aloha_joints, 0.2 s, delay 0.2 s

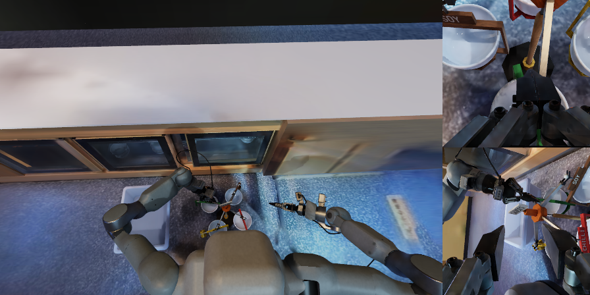R joints -35 -15 -41 114 115 -23 -46, 304 -234 447, 34 86 -38, 14 -44 -88, 37. L joints 5 -45 53 -85 -19 3 64, 382 54 250, -25 -56 -79, -91 41 0, 0. Camera 37 43 1508, 50 -3 -87, -5 -100 1
[0.095, -0.779, 0.930, -1.490, -0.329, 0.048, 1.116, 0.00, -0.613, -0.260, -0.717, 1.992, 2.004, -0.404, -0.796, 0.37]

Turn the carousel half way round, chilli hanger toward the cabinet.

[0.122, -0.712, 0.931, -1.578, -0.328, 0.072, 1.078, 0.00, -0.613, -0.260, -0.717, 1.992, 2.004, -0.404, -0.796, 0.37]
